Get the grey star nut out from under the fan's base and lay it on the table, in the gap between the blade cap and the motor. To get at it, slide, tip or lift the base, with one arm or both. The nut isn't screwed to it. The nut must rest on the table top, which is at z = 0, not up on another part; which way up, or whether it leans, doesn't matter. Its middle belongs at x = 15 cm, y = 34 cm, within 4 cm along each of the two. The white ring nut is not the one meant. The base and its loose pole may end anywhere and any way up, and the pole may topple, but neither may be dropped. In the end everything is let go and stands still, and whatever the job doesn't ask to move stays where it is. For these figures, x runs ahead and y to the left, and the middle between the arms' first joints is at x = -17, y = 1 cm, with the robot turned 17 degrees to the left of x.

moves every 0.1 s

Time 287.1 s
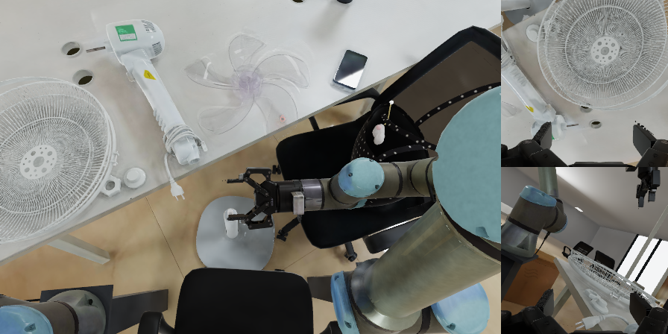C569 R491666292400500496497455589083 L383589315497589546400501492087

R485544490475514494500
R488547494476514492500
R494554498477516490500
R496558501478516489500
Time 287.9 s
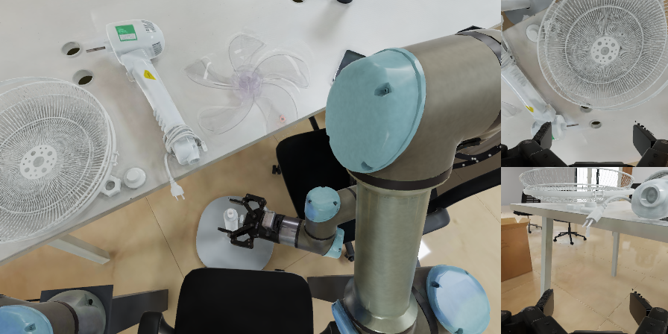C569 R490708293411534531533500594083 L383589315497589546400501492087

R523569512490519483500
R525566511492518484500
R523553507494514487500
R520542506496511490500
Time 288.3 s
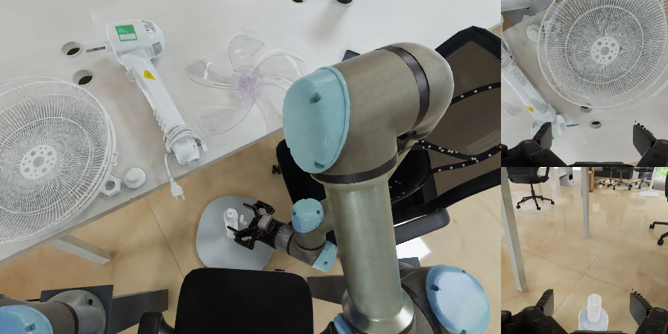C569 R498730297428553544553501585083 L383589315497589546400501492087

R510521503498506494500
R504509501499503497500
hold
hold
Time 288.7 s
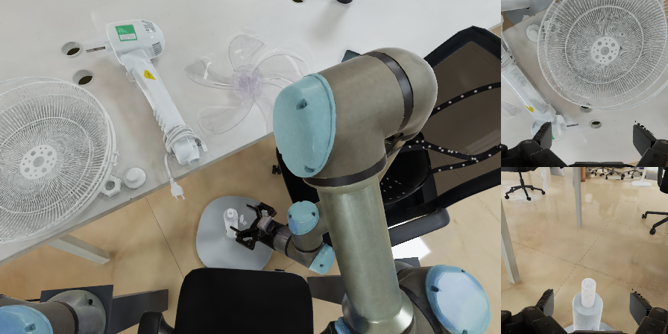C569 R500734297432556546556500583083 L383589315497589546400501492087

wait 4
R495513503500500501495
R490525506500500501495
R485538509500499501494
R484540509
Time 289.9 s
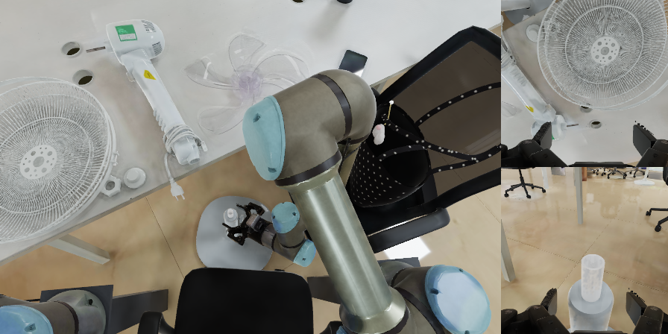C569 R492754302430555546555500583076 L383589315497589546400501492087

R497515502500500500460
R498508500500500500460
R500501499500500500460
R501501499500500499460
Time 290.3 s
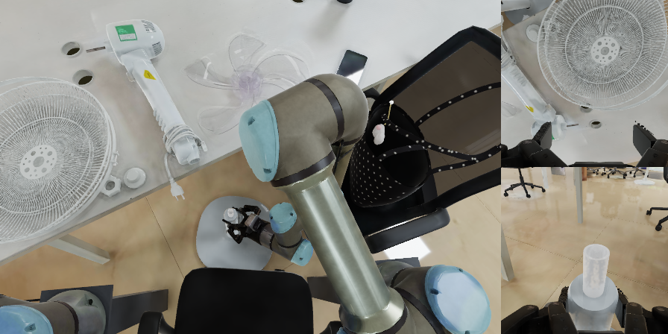C569 R492756303430555546555500583050 L383589315497589546400501492087

R501501499500500499460
R501501499500500499460
R501501499500500500460
hold
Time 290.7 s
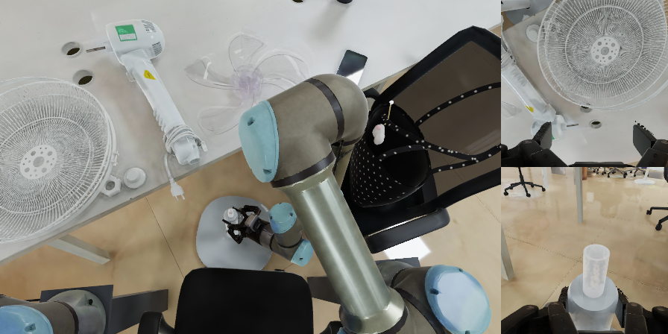C569 R492756303431555546555500583050 L383589315497589546400501492087

hold
R501487499
R501473499
R498454499
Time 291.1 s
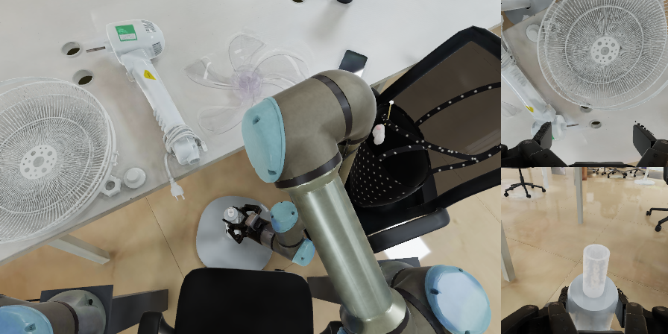C569 R492750303431556546555500583050 L383589315497589546400501492087

R495447498
R471463488500496500490
R450485479500493500490
R431504472500490500490
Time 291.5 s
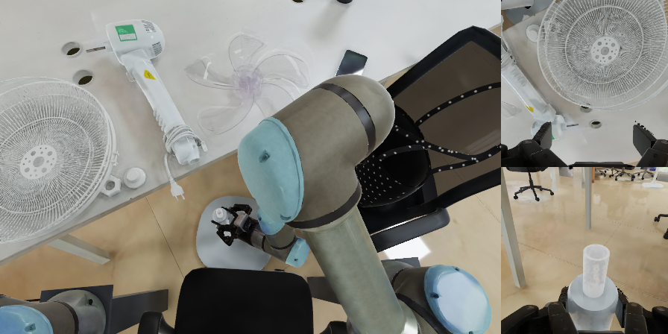C569 R480740298428556542551500586050 L383589315497589546400501492087

R431506472500491500490
R429507472500490500490
R430509470499490500490
R430509470500490500490
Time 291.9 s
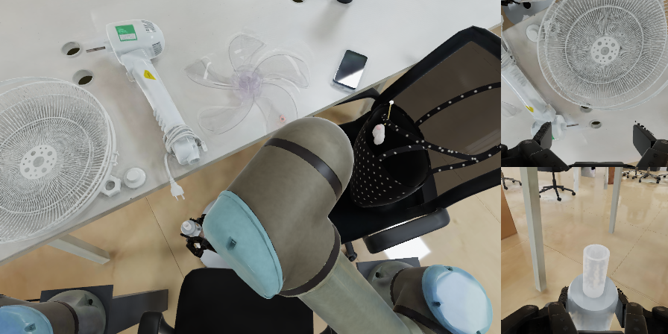C569 R455742288424556532539500592050 L383589315497589546400501492087

R430510470500491500490
R435516472500491500490
R439523474500492500490
R461539482500494499490
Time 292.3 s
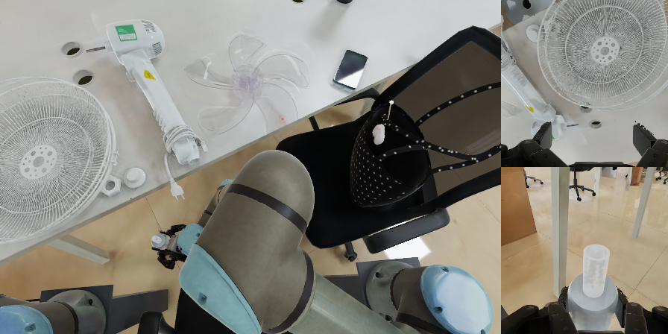C569 R432748278420556524529500596050 L383589315497589546400501492087

R478550489500497499490
R496551497
R497543498
R500530500
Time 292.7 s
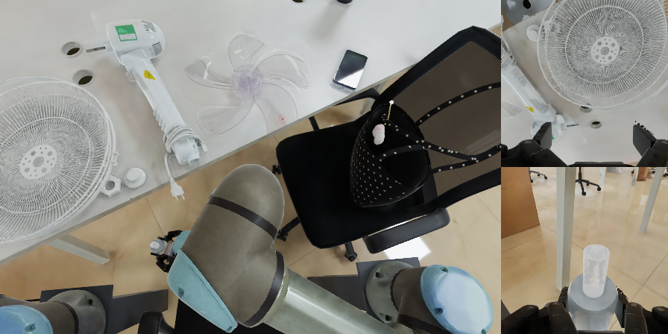C569 R428765276421556523528500596050 L383589315497589546400501492087

R500522500
R500514500
R500512500
R500507500
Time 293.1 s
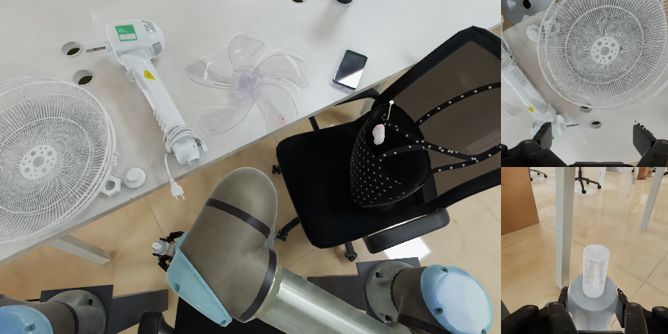C569 R428770276421556523528500596050 L383589315497589546400501492087

R500503500
hold
hold
R500501500500500500527
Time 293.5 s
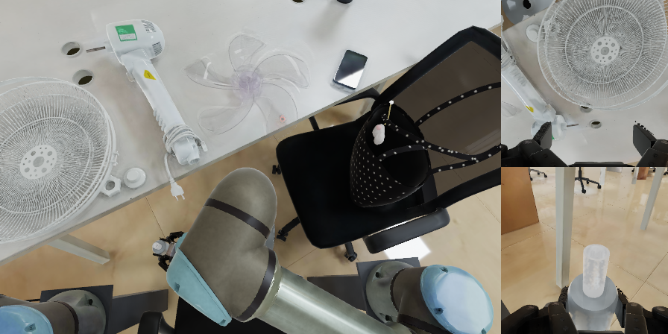C569 R428770276421556523528500596050 L383589315497589546400501492087

R500501500500500500527
R509498499500500500527
R518496497500500500521
R534494498500500500509
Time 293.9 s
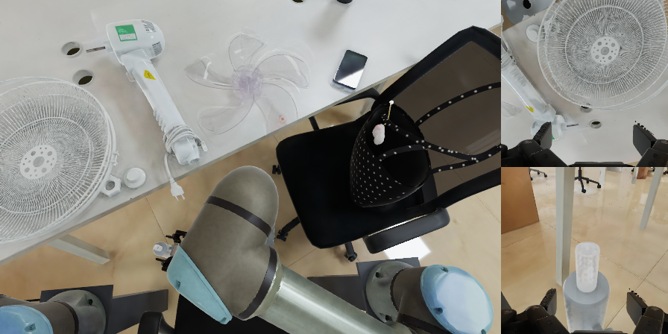C569 R433770275421556523528500596077 L383589315497589546400501492087

R542492500
R539505521503503497500
R528518540505505494500
R518535555506506490500
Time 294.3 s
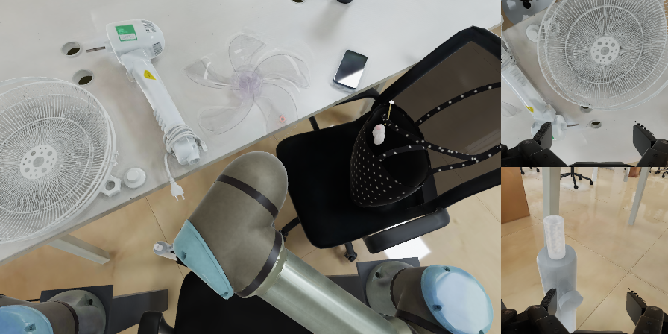C569 R445773284424559528531495595077 L383589315497589546400501492087

R519544553505506489500
R500500500500500500500
R500500500500500500500
R503502499
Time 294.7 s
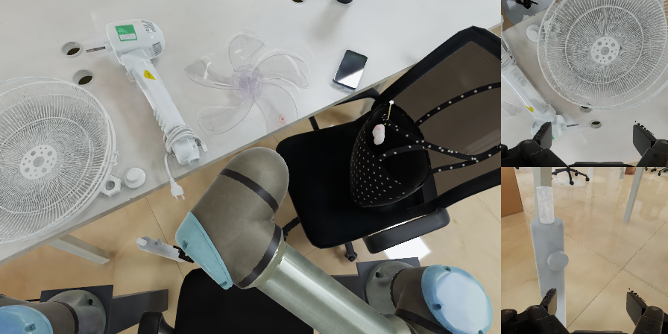C569 R446774286425559529532495595077 L383589315497589546400501492087

R502497493
hold
hold
hold
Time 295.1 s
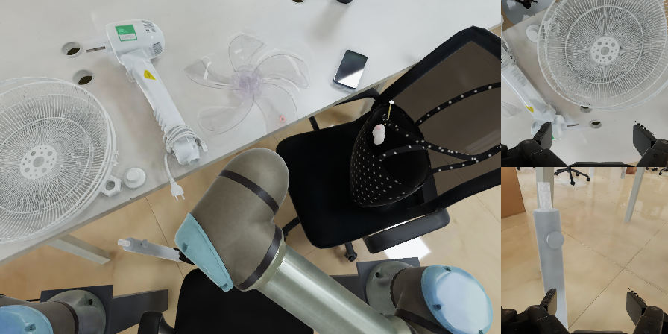C569 R446773285425559528532495595077 L383589315497589546400501492087

hold
hold
hold
hold
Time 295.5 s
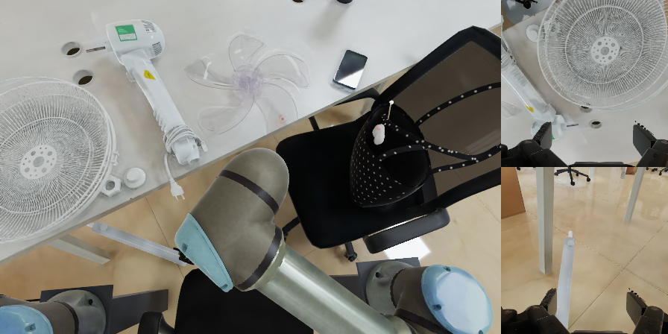C569 R446773285424559528532495595077 L383589315497589546400501492087

hold
hold
hold
hold
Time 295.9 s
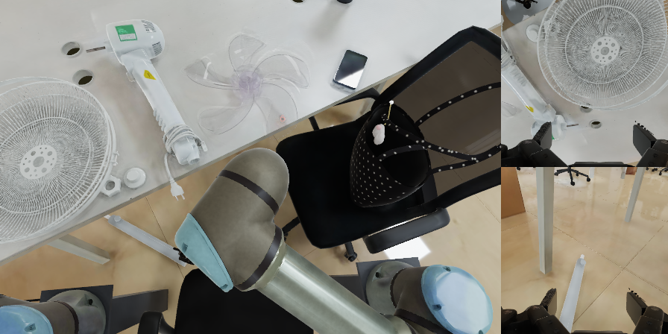C569 R446773285424559528532495595077 L383589315497589546400501492087

hold
R503509507501500498500
R505518515501501496500
R511536526502501491500
R516547531502501489500
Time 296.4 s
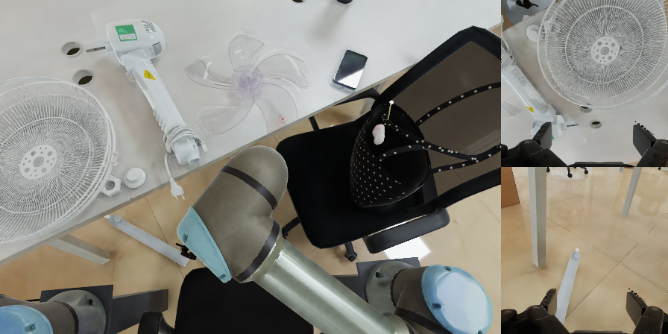C569 R447780291429563530532491594077 L383589315497589546400501492087

R524559531502499485486
R530564526501499484486
R536568516499497482473
R540569509498496483485
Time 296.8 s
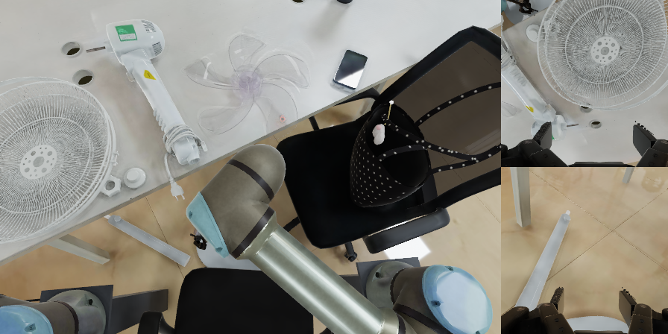C569 R457803300442576529527484595056 L383589315497589546400501492087

R543568500496494483473
R545566494495493483485
R546563485493491482473
R548561480492490482485
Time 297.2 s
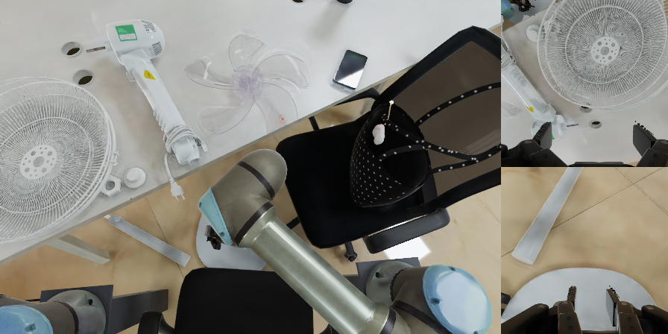C569 R473826297457589519514486598029 L383589315497589546400501492087

R549557472490489483473
R550554467489489485485
R550547459487488486479
R551542454487488487492
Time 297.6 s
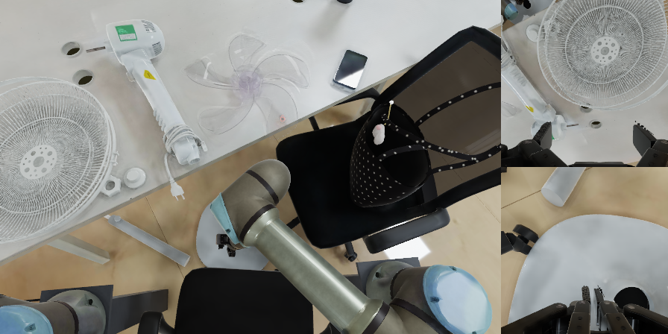C569 R490844286474597501498499600004 L383589315497589546400501492087

R551535448486488487493
R551531446486488488500
R550525443485489489500
R550521441485489490500
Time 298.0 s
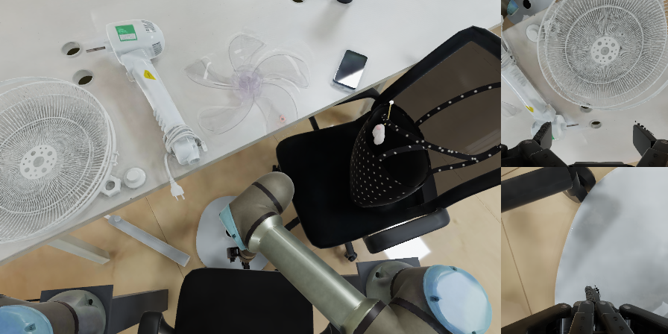C569 R508854266490598481485518597000 L383589315497589546400501492087

R545520445487491492500
R540521450489492493500
R527523462494496496500
R518524471497498498500
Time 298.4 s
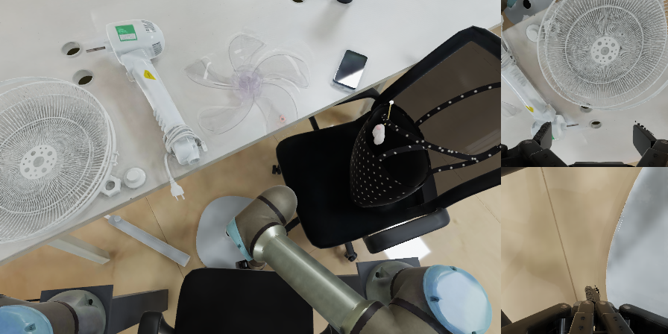C569 R520862251499595469479530593000 L383589315497589546400501492087

R508516485
R504508493
R502501498
R502501498
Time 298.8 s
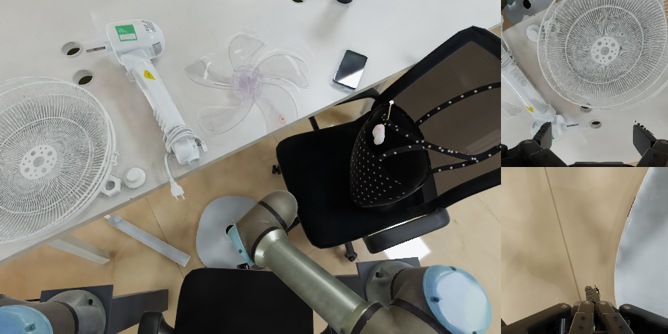C569 R521864249499595469479530593000 L383589315497589546400501492087

R503501497
R503501497
R503501497
R502500498
hold
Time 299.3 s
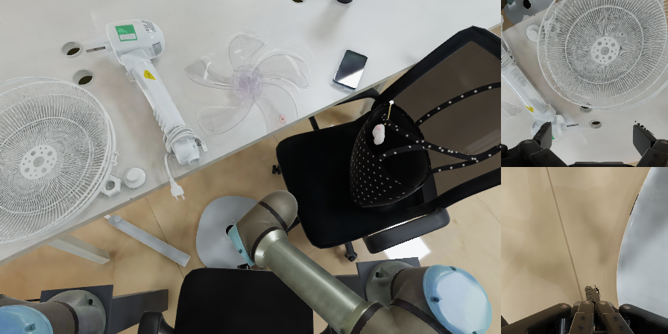C569 R522865248499595469479530593000 L383589315497589546400501492087

hold
hold
hold
R499510501
R498520502501501500500
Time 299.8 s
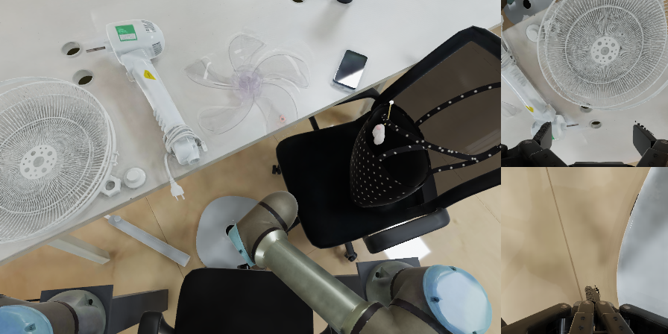C569 R521866248499595469479530593000 L383589315497589546400501492087

R498527504
R498525505
R496516511
R493508516501500500500
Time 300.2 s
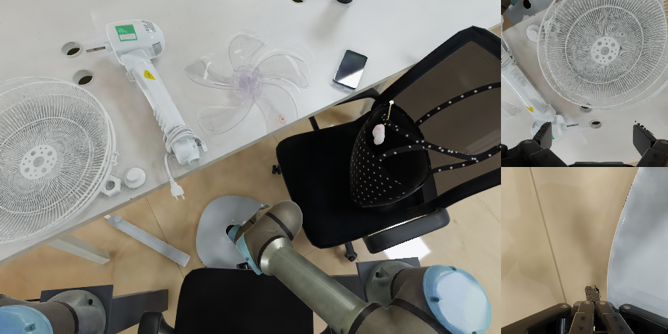C569 R520874250499595469479530593000 L383589315497589546400501492087

R489501527506500501500
R485501535510500501500
R482499540514500500500
R479500543516500500500
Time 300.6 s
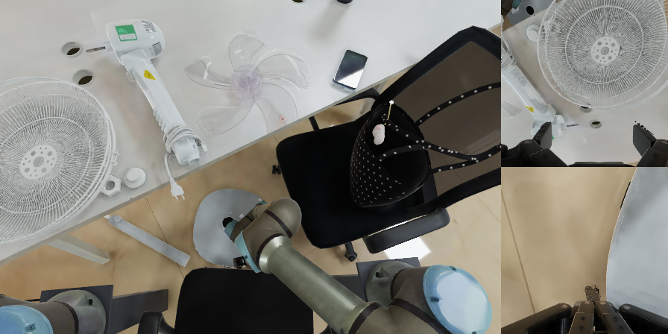C569 R516874262499598481479518596000 L383589315497589546400501492087

R482499536518500500500
R486499530519500500500
R492499517520500499500
R494499511522500499500
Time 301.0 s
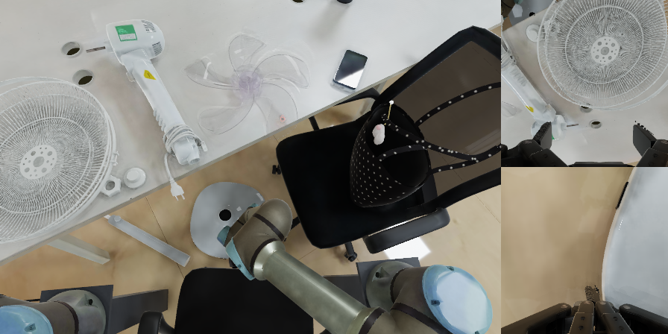C569 R512875271499600505479495598000 L383589315497589546400501492087

R496499505523500499500
R496498504523500499500
R496498506523501500500
R496498508522501500500
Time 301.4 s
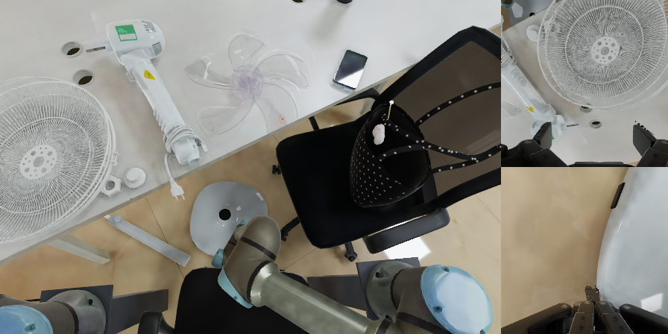C569 R511874272501594533479468592000 L383589315497589546400501492087

R494497516520501502527
R491494523518501503527
R491494525515501505539
R492495522513501505526
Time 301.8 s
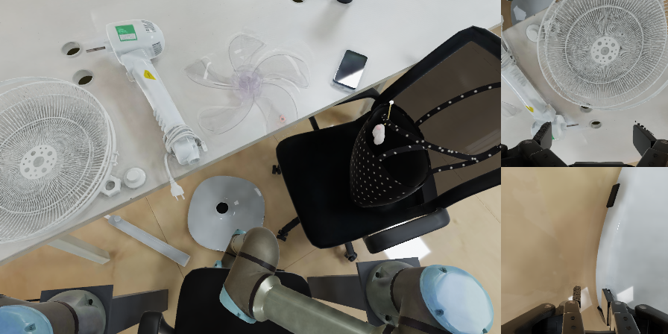C569 R508872280497585553482448583031 L383589315497589546400501492087

R494497518511500506522
R496497515511500506510
R497498512510500506514
R497498512509500506507
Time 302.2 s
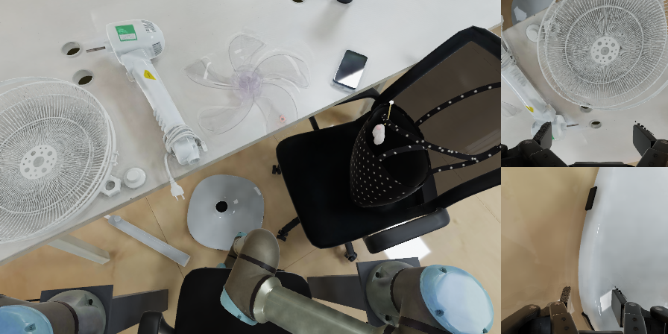C569 R506871286491577564487436576050 L383589315497589546400501492087

R499499507505500503506
R501500502
hold
hold
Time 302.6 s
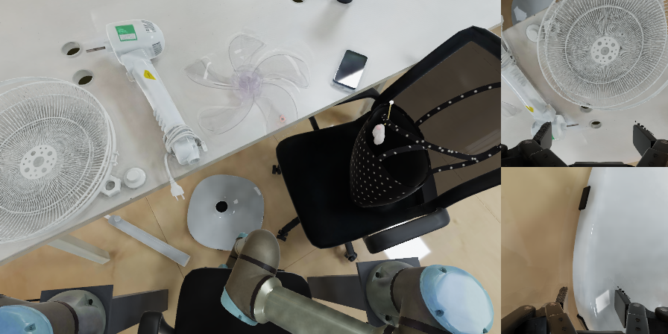C569 R506871287490574566489433574054 L383589315497589546400501492087

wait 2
R499500505501501500500
R498500511
R497500516502502500500
R498500517502501500500
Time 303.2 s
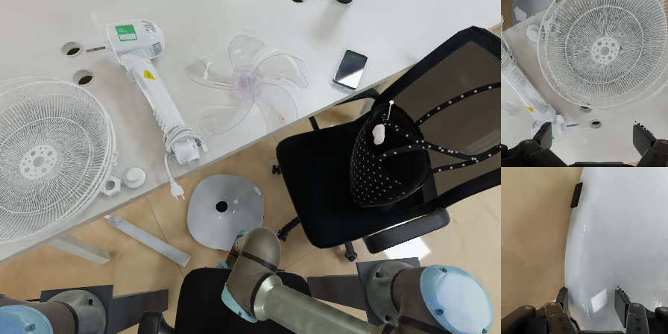C569 R505871290491573567490432573054 L383589315497589546400501492087

R497500516503502500500
R498500515
R498500510
R499500506
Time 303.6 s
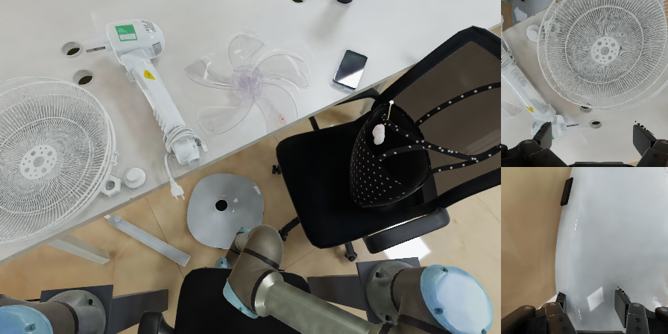C569 R505871294492572569490431572054 L383589315497589546400501492087

R498499502500500501460
R498499502500500501460
R498499501500500501460
R496498503501500501460
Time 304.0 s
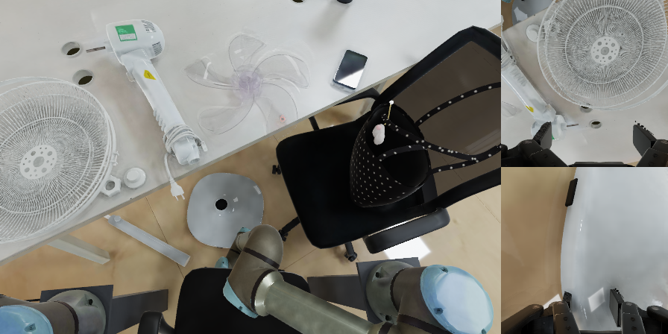C569 R505872294492572569490431572043 L383589315497589546400501492087

R496491505501501500460
R495485507501502500460
R494482515
R491484523500502501460
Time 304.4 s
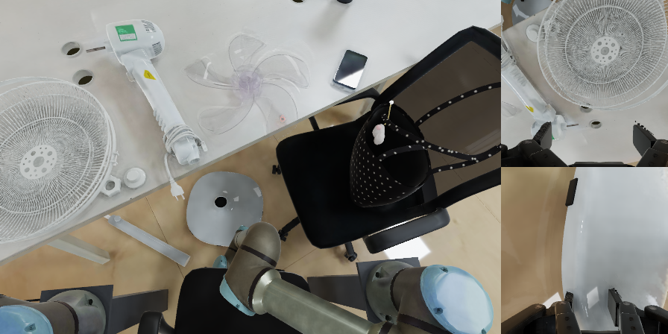C569 R505868297493572569491431571039 L383589315497589546400501492087

R489486533500502501461
R488486536501502501462
R487485540501500500463
R487485541502499500464
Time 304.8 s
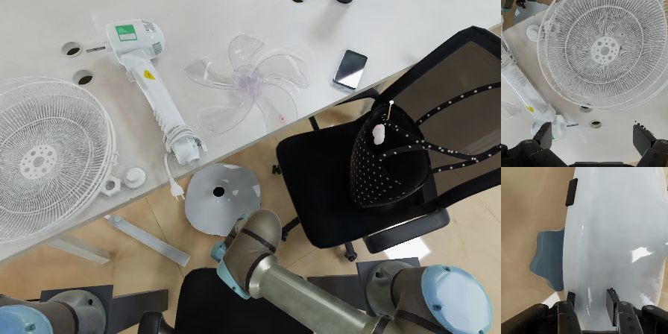C569 R501863309494572570492430571035 L383589315497589546400501492087

R488486537501499501465
R489488531502499501466
R493492518501500501467
R495496509501500500468
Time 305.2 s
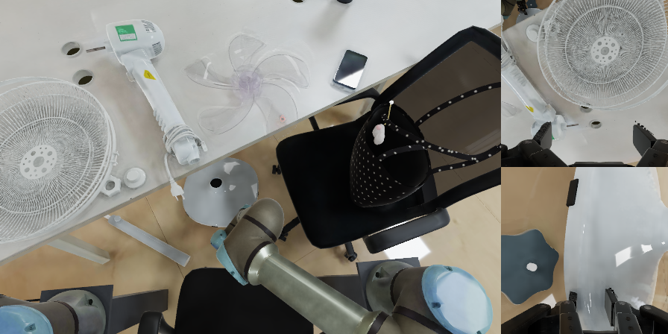C569 R499860318493571570492429570032 L383589315497589546400501492087

R497498504500500501468
R498498503
R498498502
R497498502
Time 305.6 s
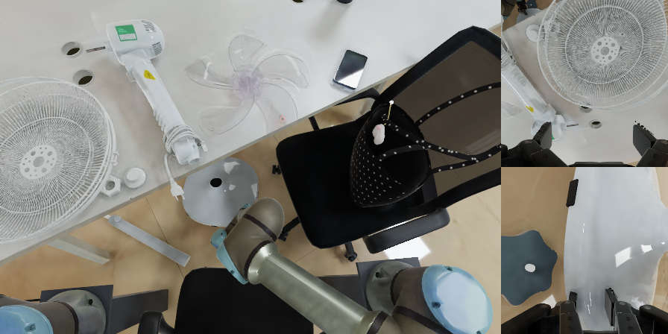C569 R499860318492571570492429570032 L383589315497589546400501492087

R497498502
R497498502
R498498502
R498498502
R495500512501499500490
R491502521502497500490
R488504534504496501490
R489505535504495501490
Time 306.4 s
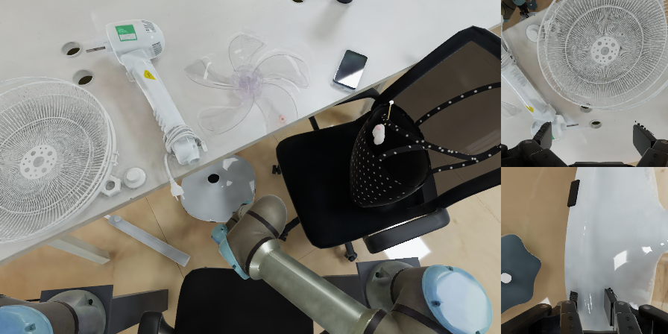C569 R495861326489569572490427568030 L383589315497589546400501492087

R490508534504495501490
R491510528503496500490
R494514519502497500490
R496516513
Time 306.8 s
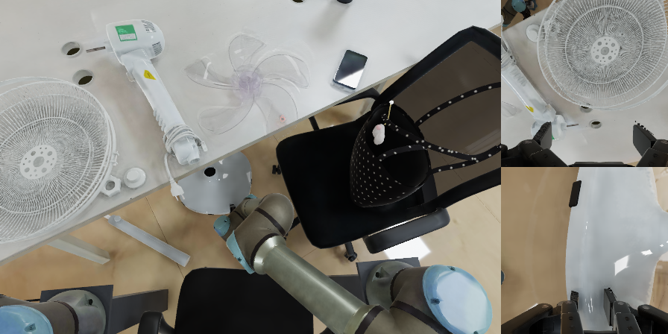C569 R492865335486566574487425565029 L383589315497589546400501492087

R499517507500498500490
R499517506
R501510503500499500517
R500505502501500500517
